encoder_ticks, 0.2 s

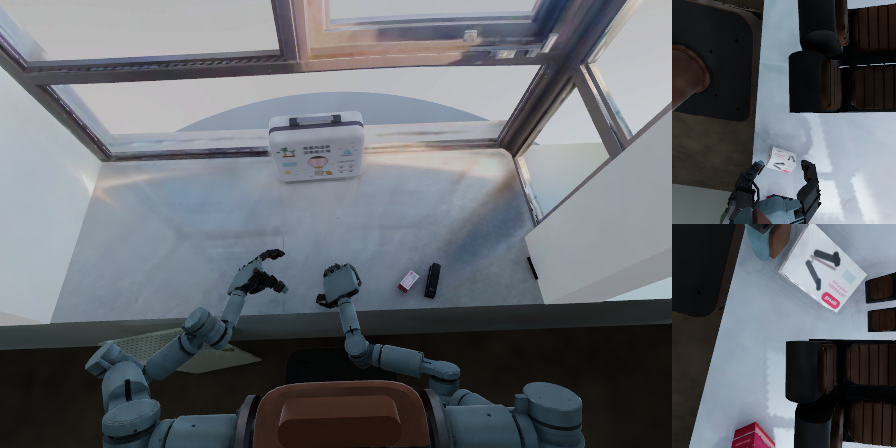R joints 120 -116 5 39 -49 -59 -104, 409 -11 40, -18 -33 -93, -98 18 12, 82, tips -74 -61 116, -96 -155 118, -73 -169 115, -14 -82 62, 5 -92 53. L joints -116 -54 -43 122 4 -66 85, 420 189 151, -33 -70 -63, 77 18 -61, 133, tips -80 52 119, -113 201 96, -88 214 91, -12 83 62, 8 92 54. Camera 77 -5 1244, 44 0 -90, -3 -100 -2
3417,729,2107,2493,1494,1375,865,82,-74,-61,116,-96,-155,118,-73,-169,115,-14,-82,62,5,-92,53,731,1436,1563,3435,2096,1297,3012,133,-80,52,119,-113,201,96,-88,214,91,-12,83,62,8,92,54

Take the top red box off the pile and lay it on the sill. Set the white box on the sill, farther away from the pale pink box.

3398,824,2096,2616,1418,1366,868,85,-74,-61,116,-95,-155,118,-73,-169,115,-14,-82,62,5,-92,53,732,1340,1627,3389,2231,1301,3094,122,-79,55,118,-109,194,101,-84,207,96,-12,83,62,8,92,54
